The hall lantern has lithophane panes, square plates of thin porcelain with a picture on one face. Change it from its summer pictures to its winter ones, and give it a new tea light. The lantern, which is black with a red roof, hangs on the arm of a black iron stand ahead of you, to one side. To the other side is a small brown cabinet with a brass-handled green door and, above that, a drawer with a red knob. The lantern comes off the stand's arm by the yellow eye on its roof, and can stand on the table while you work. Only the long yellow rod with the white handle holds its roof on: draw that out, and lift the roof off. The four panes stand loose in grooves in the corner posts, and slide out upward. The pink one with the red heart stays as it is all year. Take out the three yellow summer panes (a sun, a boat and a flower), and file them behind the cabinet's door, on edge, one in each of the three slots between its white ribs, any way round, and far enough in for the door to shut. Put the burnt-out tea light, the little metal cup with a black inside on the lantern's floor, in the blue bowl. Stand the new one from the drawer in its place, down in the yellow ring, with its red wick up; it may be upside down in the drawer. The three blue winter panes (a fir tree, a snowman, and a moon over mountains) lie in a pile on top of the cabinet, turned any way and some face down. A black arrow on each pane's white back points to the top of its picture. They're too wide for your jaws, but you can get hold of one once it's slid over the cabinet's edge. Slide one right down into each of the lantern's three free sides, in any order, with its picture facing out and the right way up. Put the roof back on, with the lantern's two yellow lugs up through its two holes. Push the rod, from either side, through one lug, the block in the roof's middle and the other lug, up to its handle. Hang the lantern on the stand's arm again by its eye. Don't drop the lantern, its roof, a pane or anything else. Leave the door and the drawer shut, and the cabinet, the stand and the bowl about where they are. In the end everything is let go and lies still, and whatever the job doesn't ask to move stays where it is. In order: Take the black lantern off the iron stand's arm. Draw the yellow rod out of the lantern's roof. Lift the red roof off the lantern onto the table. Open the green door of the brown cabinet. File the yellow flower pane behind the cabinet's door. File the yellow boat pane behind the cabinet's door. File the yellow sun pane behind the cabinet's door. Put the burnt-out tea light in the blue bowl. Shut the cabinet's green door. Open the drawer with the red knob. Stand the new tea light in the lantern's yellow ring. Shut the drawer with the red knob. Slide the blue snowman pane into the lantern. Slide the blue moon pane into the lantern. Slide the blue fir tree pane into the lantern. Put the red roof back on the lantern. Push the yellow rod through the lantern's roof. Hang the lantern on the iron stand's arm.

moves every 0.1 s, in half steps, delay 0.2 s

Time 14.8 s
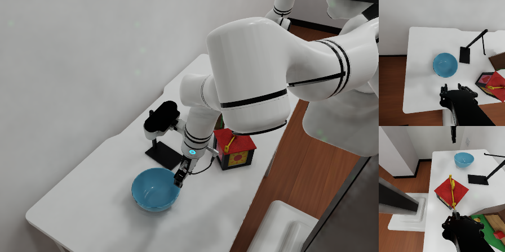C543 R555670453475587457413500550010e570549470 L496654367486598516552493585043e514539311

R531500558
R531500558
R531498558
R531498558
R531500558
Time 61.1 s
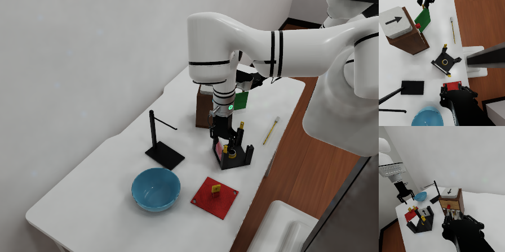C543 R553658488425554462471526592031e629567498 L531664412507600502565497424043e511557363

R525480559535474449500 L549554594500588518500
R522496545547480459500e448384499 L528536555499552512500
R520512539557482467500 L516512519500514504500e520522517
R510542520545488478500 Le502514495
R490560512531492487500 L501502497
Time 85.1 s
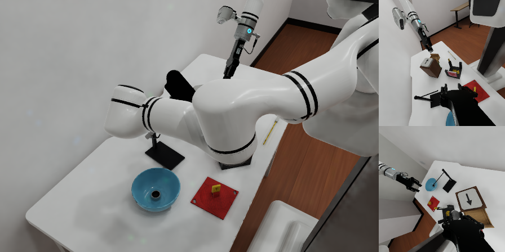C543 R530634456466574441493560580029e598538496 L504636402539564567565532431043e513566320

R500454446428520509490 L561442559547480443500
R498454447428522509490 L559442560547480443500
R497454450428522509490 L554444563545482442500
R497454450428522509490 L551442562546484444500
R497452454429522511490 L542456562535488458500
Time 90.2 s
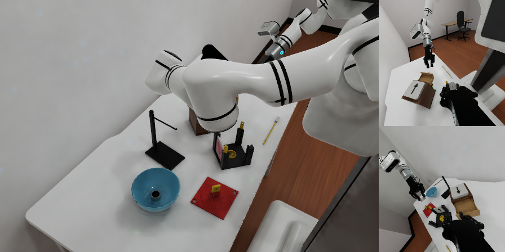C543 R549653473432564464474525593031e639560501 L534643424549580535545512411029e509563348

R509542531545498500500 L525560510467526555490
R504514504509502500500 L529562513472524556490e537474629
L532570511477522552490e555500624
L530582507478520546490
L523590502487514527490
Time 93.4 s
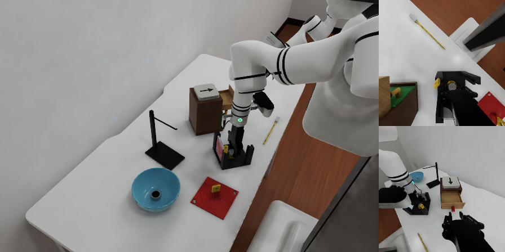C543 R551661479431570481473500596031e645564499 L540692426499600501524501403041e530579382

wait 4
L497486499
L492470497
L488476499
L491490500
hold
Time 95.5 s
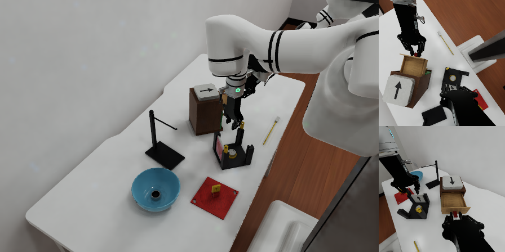C543 R544667477431570480472500596013e638570499 L532663434509598518566507425018e515567370

R500500500500500500489 L442534545525412479493
R500500500500500500489 L440548537528416479500
R500500500500500500489 L443558533531420482500
L437568527538428488500
L436570528547436495500
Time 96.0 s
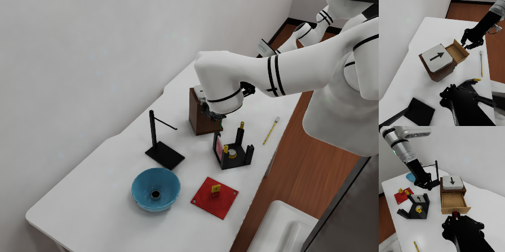C543 R544667477431570480472500596012e638570499 L518671444502590544599503488004e516577357

L464548509528464497500
L501522497508490498500
L504500504
hold
hold
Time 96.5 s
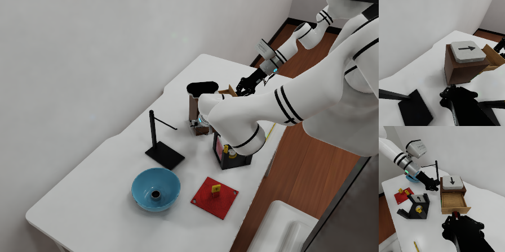C543 R544667477431570480472500596012e638570499 L509680447489579560599501517004e524591349

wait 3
L506504513
L510508524
L507504523
L500500518
R504500498500504500490 L495500512
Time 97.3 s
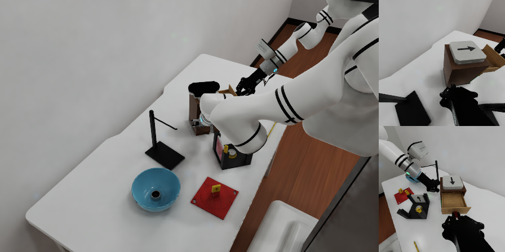C543 R544667477431570480472500596012e639570498 L511681450489579560599501517004e525592351

R505502497500508500490 L497500513
R511502495500514500490 L499498516
R514502493499518498490 L500496522
R518502491497522499490 L503494528e493486526
R517502489497524499490 L504492530e495486530
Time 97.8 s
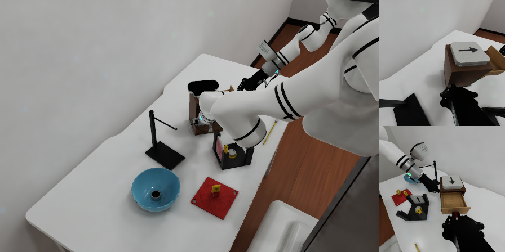C543 R546667475430570487482500598012e644574495 L510682453489580559598501517004e525591356

R519504488499526498490 L504492530
R518504487499526498490 L504494530
R517502485497526499490 L505496529
R517502485497524499490 L507496528
R517502485498524501490 L507494528
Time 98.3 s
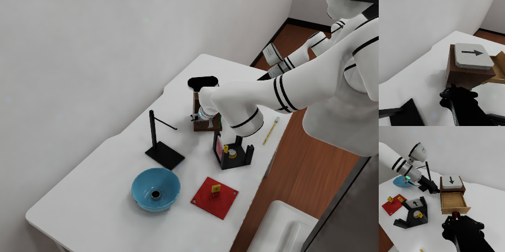C543 R549667473428570502503500600012e653582485 L510682458489580559599501517004e525589361

R514502484500522500490 L506494526
R512502487499518498490 L506496521
R511502490499514498490 L504496518
R506502495500508500490 L504496512e495490512
R505502497 L502496508e495490507
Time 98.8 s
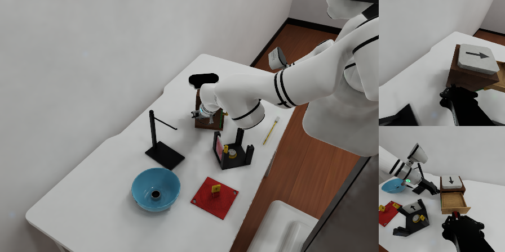C543 R552667470429570512517500599012e658589476 L511682462489580559599501517003e526588365

L501494506
L499494507
L501494506
L501494506
L501494506
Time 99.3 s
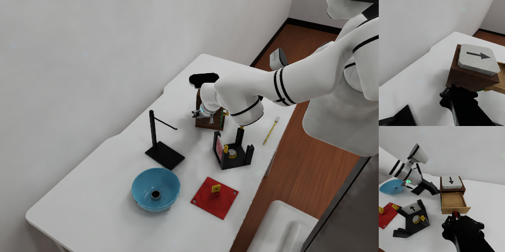C543 R552667470429569513518500598012e659590473 L511682462489580559599501517003e526587366

L501496506
L500496504
L500496504
L502496504
L502498504
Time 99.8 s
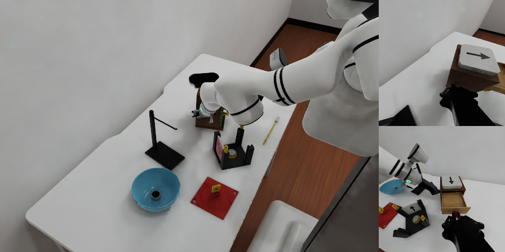C543 R552667470429569514519500598012e659590473 L511682462489580560599501517003e525587366

hold
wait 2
R485498501 L498476474
R468498503 L496452446499500498500
R447496506 L481456400491502500500
R436496507 L463476364482502500500
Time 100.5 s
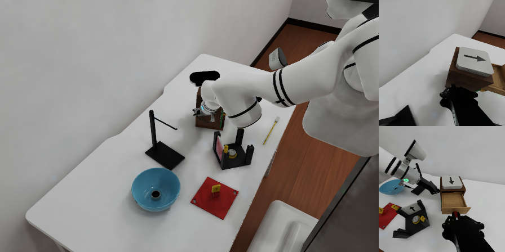C543 R550667471430570514519500598012e656591475 L513675461491578562599499516003e522585360

R433498509 L461484350478502500500
R433498509 L461482350478500500500
R452500506 L463480351478498500500
R471500505 L464482348478496500500
R487500502498500501519 L467482349477496503500
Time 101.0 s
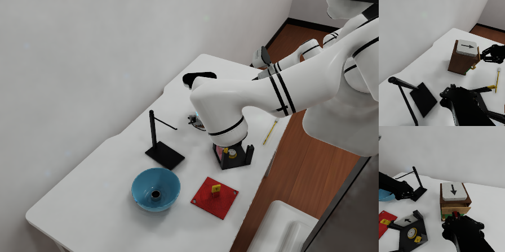C543 R536667473430570514519500598012e644593480 L506666427493586550599500513003e512572336

R494500501498500501519 L466482347475494504500
R496500500500500500516 L467480349474494502500
R492494502 L467480349472492503500
R492494502 L469476348471490505500
R492494502 L473476348471492505500
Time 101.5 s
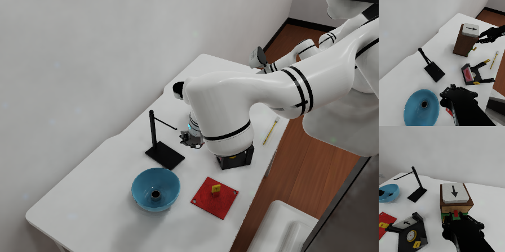C543 R536668473430571513519500598029e642593481 L500660398491593536599504516003e511558320

R494494501 L477476351472492503500
R496496502 L479476354472490503500
L487486406481492503500
L496498455489496501500
L503504483
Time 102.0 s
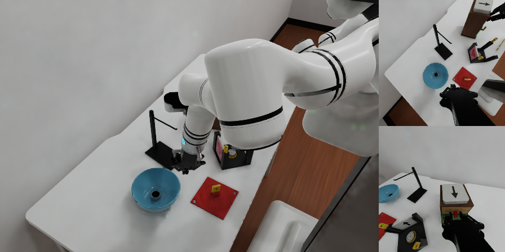C543 R535667473430570513519500598029e641593481 L495653369486597518597510520003e514544310

L501504484
L501504484
L501504484
L501504488
L501502493
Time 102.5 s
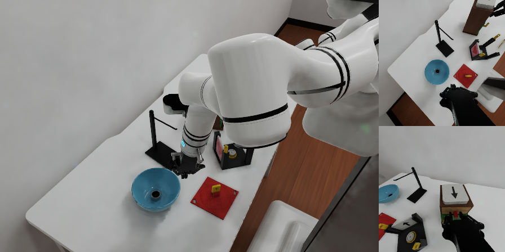C543 R535667474430570513519500598029e641593481 L496654368486598516597510520003e515543309

L499502494
hold
hold
hold
hold
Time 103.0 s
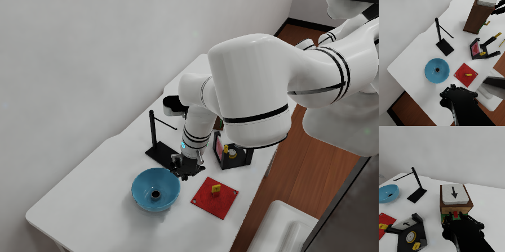C543 R535667474430570513519500598029e641590483 L496654367486598516597510520003e515543309

R519478502499498498500
R538454505498496496500
R535434512488486481508
R523424515479480466508
R476416519489486456508
R448428512496498448500
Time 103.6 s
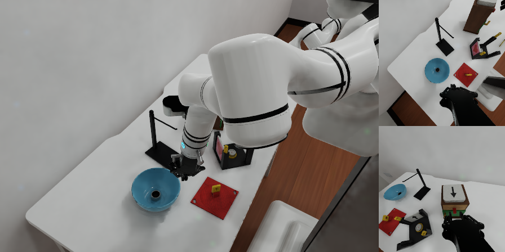C543 R540656472438579499511509599036e633577492 L496654367486598515597510520003e515543309

R433442504507506447500e289376485
R437458500515514445500e298418440
R458474492512506470500
R483492484503500492500
R507506501
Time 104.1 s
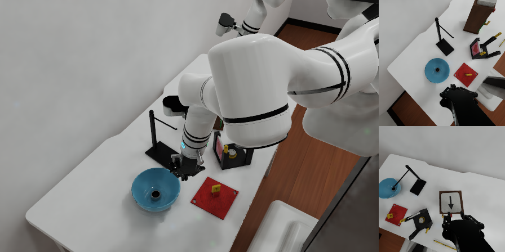C543 R529645473474597505518500598039e597549497 L496654367486598515597510520003e515543309

R502502504
R502502504
hold
hold
hold
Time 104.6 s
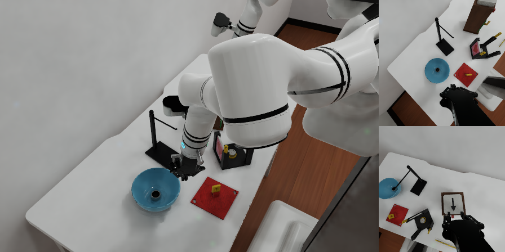C543 R528645474476597506519499598039e591550493 L496654367486598515597510520003e515543309

hold
R463508503
R425514506498498501500
R404516505497500504500
R404516505498502505500
R427522505
R448528504
R479524502
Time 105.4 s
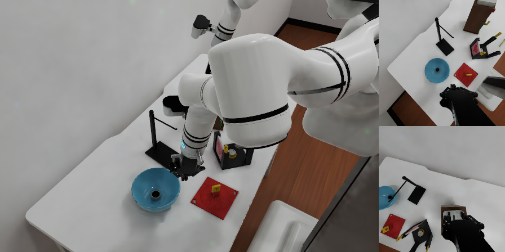C543 R510649478473596506518499598039e583554487 L496654367486598515597510520003e515543309

R493516499
R504506498
R510502502
R514498502501502502500
R517498503
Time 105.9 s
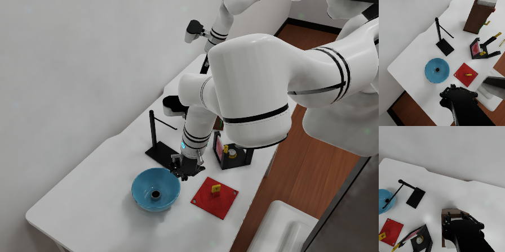C543 R509653478474596505519500598039e581557484 L496654367486598515597510520003e515543309

R521498498
R521498498
R521498498
R521498496
R513498498
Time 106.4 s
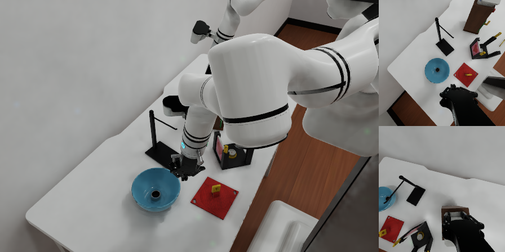C543 R514653477473596505520500598039e584556487 L496654367486598515597510520003e515543309

hold
R497498504
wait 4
R498476501
R496452502501502502500
R510462493508524512495
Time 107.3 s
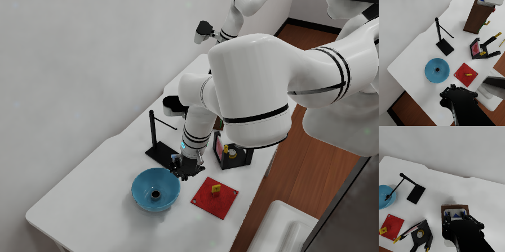C543 R515652477473596506519500598039e586555489 L496654367486598515597510520003e515543309

R517486489507528514495
R534500479511528517500
R521498489508526516500
R535500476508528525494
R542496477507550541494
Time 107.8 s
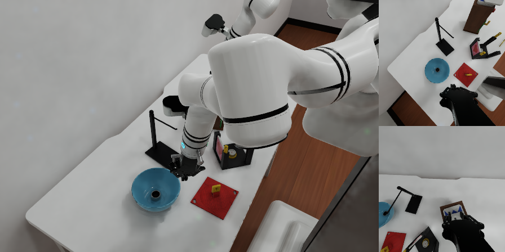C543 R519647474464592519543498590035e588555490 L496654367486598515597510520003e515543309

R560498468503546550492
R557494467497538557494
R563500478488534562494
R562504476481530565500
R542506486487518536500e544566480 Le500500500
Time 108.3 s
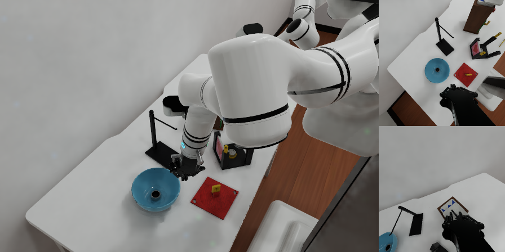C543 R531644471437567539570528565025e592571488 L496654367486598515597510520003e515543309

R517504489495506507500e497512490 Le500500500
R496496497e475488495 Le500500500
R498500496e476486496 Le500500500
Re478486496 Le500500500
Re478486496 Le500500500
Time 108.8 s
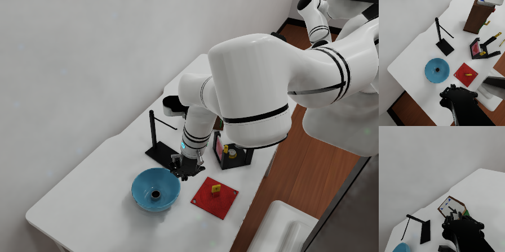C543 R536645469431559541570543557023e596581485 L496654367486598515597510520003e515543309

Re474484493 Le500500500
Re471482492 Le500500500
Re470482490 Le500500500
Re470480490 Le500500500
Re470480490 Le500500500
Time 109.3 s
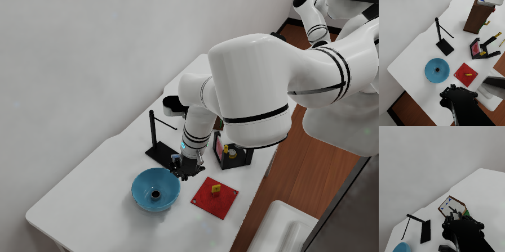C543 R536645469431559541570543557023e591578483 L496654367486598515597510520003e515543309

Re471480487 Le500500500
Re471480487 Le500500500
Re470480486 Le500500500
Re472480485 Le500500500
Re472482485 Le500500500
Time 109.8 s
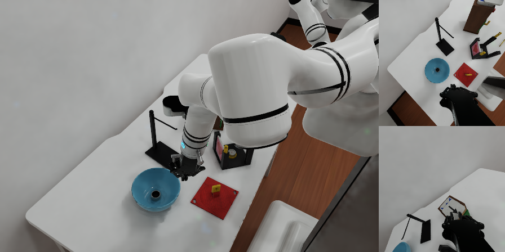C543 R536645469431559541570543557023e587575482 L496654367486598515597510520003e515543309

Re471482483 Le500500500
hold
hold
hold
hold
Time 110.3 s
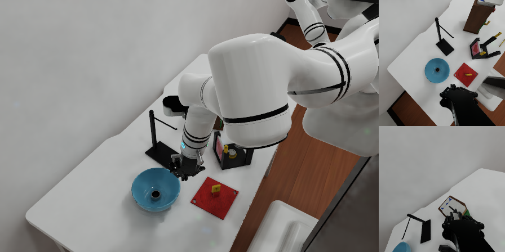C543 R536645469430559541570543557023e583572480 L496654367486598515597510520003e515543309

hold
hold
hold
hold
hold
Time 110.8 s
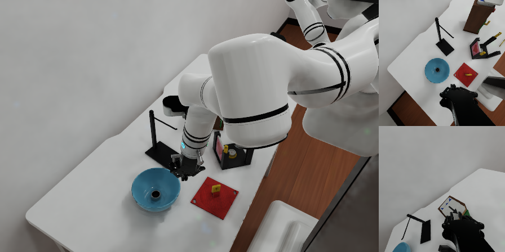C543 R536645469430559541570543557023e586574480 L496654367486598515597510520003e515543309

R515502504482502527500
R529504508463506552500
R536516509454506556500
R524516508456502560500
R523526502456498560500
R523534493455496558500
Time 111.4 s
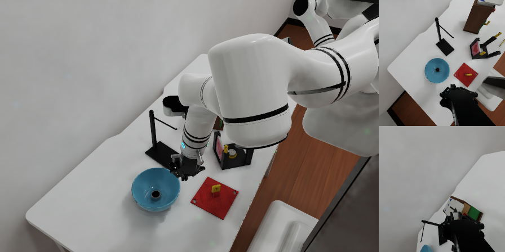C543 R540646471411536528545582536023e598584481 L496654367486598515597510520003e515543309

R505538497454496556500
R487538506454496556500
R490524503474498533500
R496512497491500513500e525528456
R500506496
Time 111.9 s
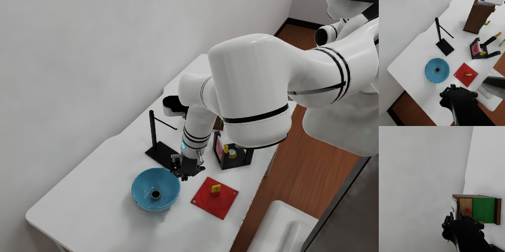C543 R540653472402501519501600501023e615600472 L496654367486598515597510520003e515543309

hold
hold
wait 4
R486500503
R469502504499500503500
R465500506
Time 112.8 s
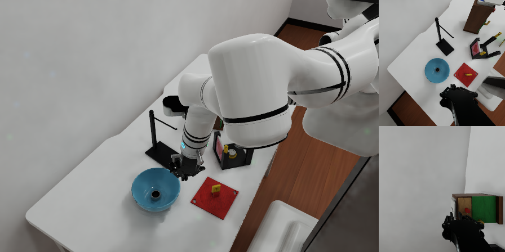C543 R538654472402500519500600500023e617603468 L496654367486598515597510520003e515543309

R473500504
R484498504
R490498503
R495500503500500500477
R496500502500500500477
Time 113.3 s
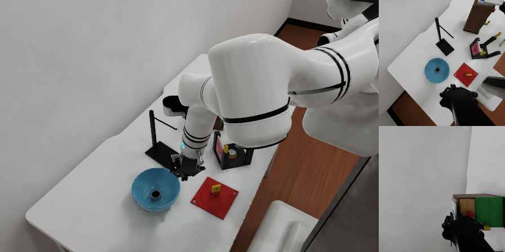C543 R533654473402499519499600500023e615603466 L496654367486598515597510520003e515543309

R498500501500502500488
hold
hold
hold
hold
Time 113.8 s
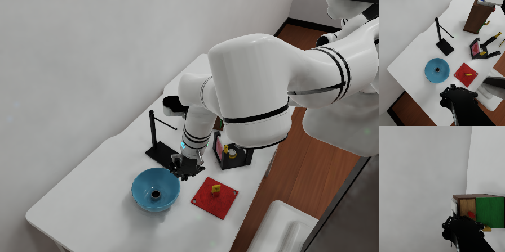C543 R534654472402499520499600500005e613600470 L496654367486598515597510520003e515543309

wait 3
R518476500
R534452501503498501496
R518446487520486486496
R495458467534474470496
R467472456539464462496
R453488454544460458496
R454496452545456455496
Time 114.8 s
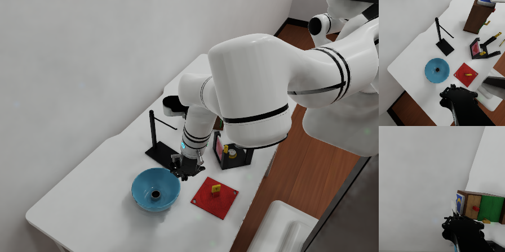C543 R534646464402520502520594527005e602583482 L496654367486598515597510520003e515543309

R462496454542456454496
R471498459539456454496
R475498459539456452496
R483496462539454454496
R487492460539450456496
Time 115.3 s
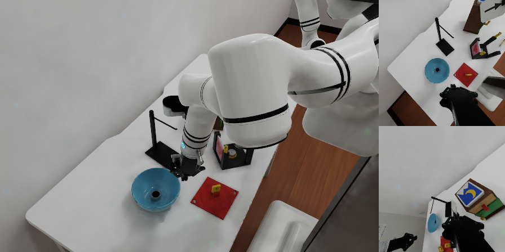C543 R528649453421559483537568564005e581554482 L496654367486598515597510520003e515543309

R496492462538448459496
R499490462538446459496
R508490462538442461496
R509488464539440462496
R521490474539440462496
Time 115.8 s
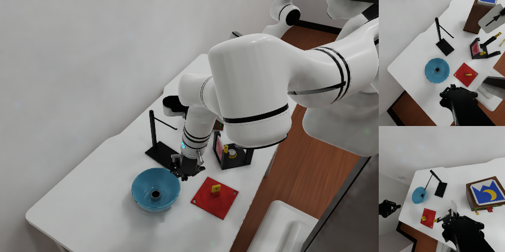C543 R530649442462590479519529594005e570525464 L496654367486598515597510520003e515543309

R523488484540440460496
R525512492531452464496
R524538486521466471496e463556449
R517554498512484483496e472552462
R498552496
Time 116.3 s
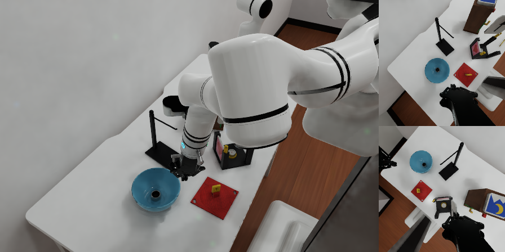C543 R536651437498600499476501597005e569527460 L496654367486598515597510520003e515543309

R494532505
R498512501
R496502502
R496502502
hold
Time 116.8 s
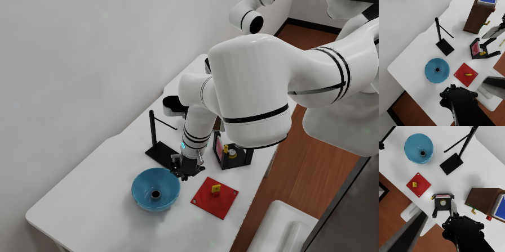C543 R536657436500600500474500597005e565534456 L496654367486598515597510520003e515543309

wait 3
R498504505
R500508509
R502510508
R501510502
R500508500
R498508501
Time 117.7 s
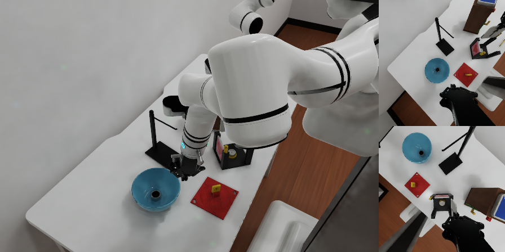C543 R536659437500600500475500597005e565535457 L496654367486598515597510520003e515543309

R498508501
R500508500
R500508500
R500508500
R499508498
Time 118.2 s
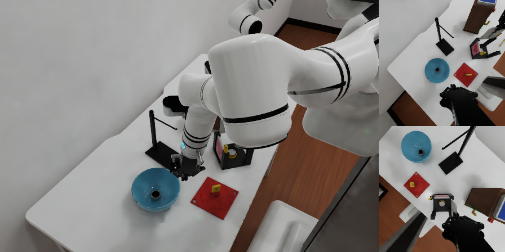C543 R536661437500600500474500597005e565537457 L496654367486598515597510520003e515543309

R500508500
R500506500
hold
hold
hold
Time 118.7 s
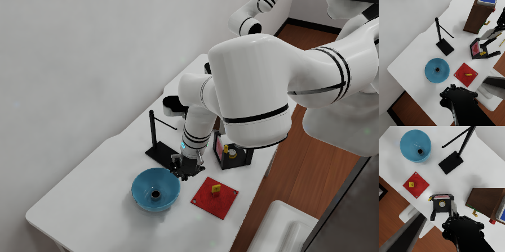C543 R536663437500600500474500597005e565540456 L496654367486598515597510520003e515543309

hold
R504522500
R506544499
R507556496
R504558496
R503552496
R501548497
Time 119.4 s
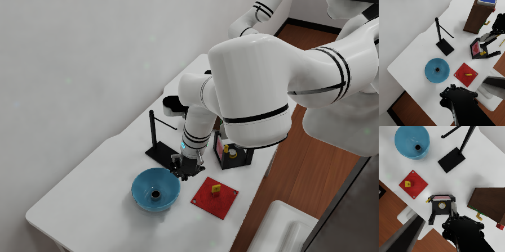C543 R536673437500600500474500597005e564547455 L496654367486598515597510520003e515543309

R499532498
R500520500
R498510501
R498506501
R500504500501502502516
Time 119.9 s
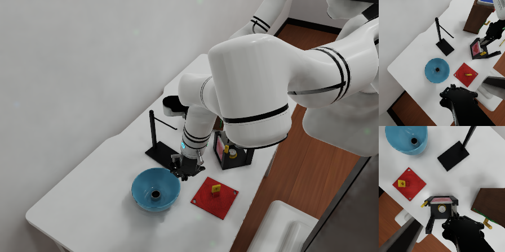C543 R536679437500600500474500597005e564553454 L496654367486598515597510520003e515543309

R500502500501502502516
R500500500500498500513
hold
hold
hold
